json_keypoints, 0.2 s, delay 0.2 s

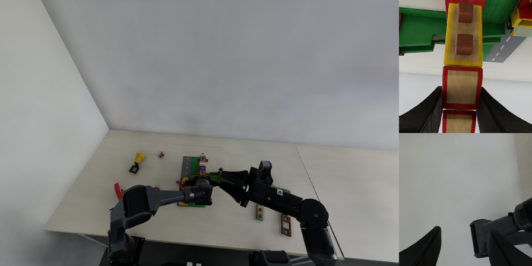R 144 -77 462, 32 94 -10, -16 -5 -99, 44. L 315 -7 140, 73 3 -68, -6 100 -2, 31. Camera -93 -7 906, 69 4 -72, 10 -99 3
{"right": {"points": [105.7, -189.8, 473.7, 149.3, -75.2, 493.2, 139.0, -78.4, 430.2]}, "left": {"points": [227.2, -10.9, 222.3, 313.2, 18.6, 139.9, 316.4, -32.3, 140.9]}}

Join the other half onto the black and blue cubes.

{"right": {"points": [105.5, -189.8, 473.6, 149.1, -75.1, 493.6, 138.7, -78.4, 429.7]}, "left": {"points": [227.6, -12.4, 205.5, 314.2, 2.1, 123.1, 315.4, -17.8, 123.2]}}
